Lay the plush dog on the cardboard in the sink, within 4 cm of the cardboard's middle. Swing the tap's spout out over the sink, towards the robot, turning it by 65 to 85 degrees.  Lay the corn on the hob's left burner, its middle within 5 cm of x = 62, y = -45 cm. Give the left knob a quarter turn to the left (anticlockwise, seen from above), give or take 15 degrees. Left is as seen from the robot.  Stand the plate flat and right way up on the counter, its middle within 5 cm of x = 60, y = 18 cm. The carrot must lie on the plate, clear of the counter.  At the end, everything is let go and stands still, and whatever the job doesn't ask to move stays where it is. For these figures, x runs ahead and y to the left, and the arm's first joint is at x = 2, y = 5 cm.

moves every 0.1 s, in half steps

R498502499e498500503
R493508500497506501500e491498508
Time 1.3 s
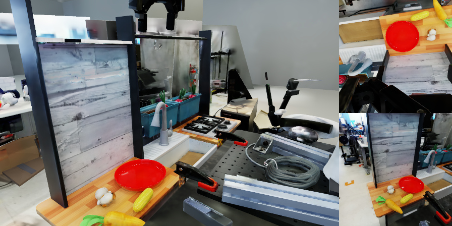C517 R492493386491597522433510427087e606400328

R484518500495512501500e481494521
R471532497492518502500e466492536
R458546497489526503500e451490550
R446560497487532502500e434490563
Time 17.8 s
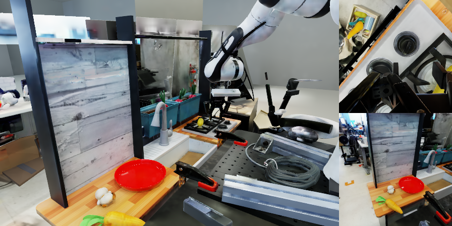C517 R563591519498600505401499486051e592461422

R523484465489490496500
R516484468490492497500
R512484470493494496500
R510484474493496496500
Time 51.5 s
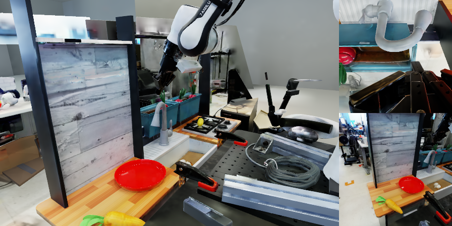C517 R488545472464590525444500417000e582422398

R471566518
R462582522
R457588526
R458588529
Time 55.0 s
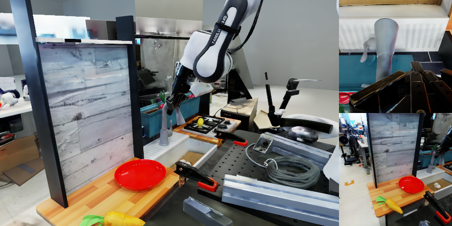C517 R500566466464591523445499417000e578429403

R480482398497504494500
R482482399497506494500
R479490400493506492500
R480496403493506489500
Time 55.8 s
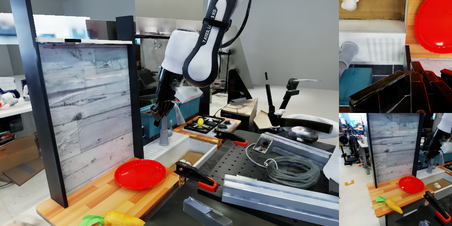C517 R487570439472594517447500415000e562425391

R473526422489510482500
R468530424489510482500
R465532429488508484500
R462538430488508484500e464520491
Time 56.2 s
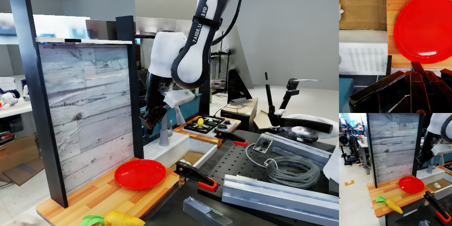C517 R482574428480597514446501416000e556425387

R460542429488508484500
R461542431487510486500
R470534448491508488500
R475530456490508490500
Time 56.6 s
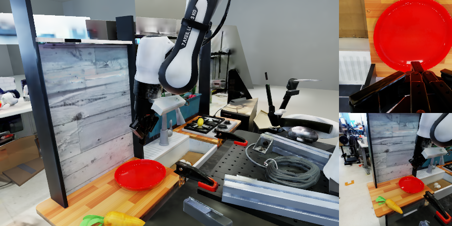C517 R476579419485598510446501416000e551429386

R480526463492508491500
R481522464492508491500
R482520467492508491500
R486516469492510493500
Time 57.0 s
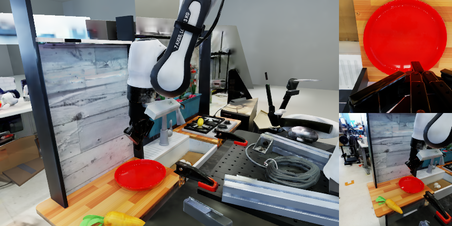C517 R473581415488599508446501416000e549431385

R488514472492510493500
R492512474492508493500
R494512474492508493500
R492510474494508494500
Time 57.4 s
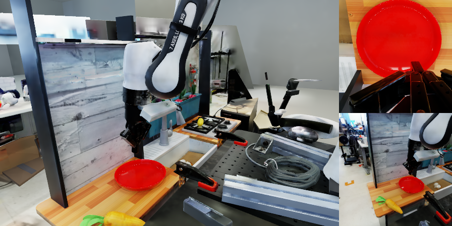C517 R471583413490599507446501416000e547432385

R493510475494508494500
R496508479494508494500
R500506484494508494500
R503504488495508497500
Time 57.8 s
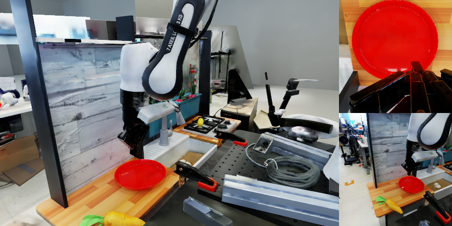C517 R470584411491599507446501416000e546433385

R504502489495508497500
R504502489495508497500
R504500489495508497500
R504500489497506498500
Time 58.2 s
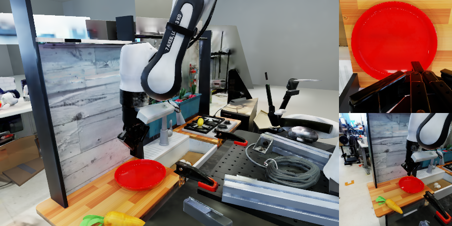C517 R470584410492600506445500417000e546433385

R502500492
R502500497
hold
hold
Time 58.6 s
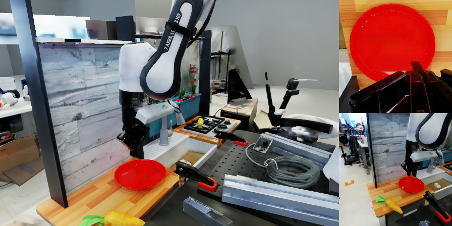C517 R470584409493600505443500418000e545434385

hold
R500528504
R498558508
R493586512
R488604514
R481612512
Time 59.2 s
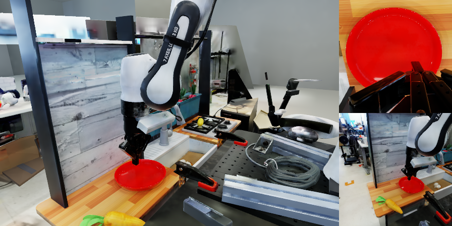C517 R472592410494600503442499418000e543439387

R479614509
R477590508505498503500
R477560508505496503500
R479532509507496504500
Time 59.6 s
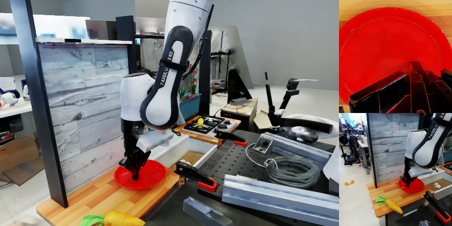C517 R471607409495600502442499419000e537450389

R470512496507496504500
R462504483507496504500
R452502463507496504500
R447502451505496503500
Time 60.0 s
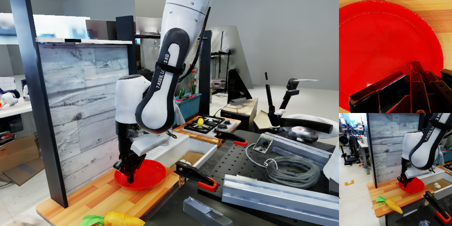C517 R466607405494600502442498419000e535452387

R445504443506496501500
R444506440506496501500
R444506440
R444508440
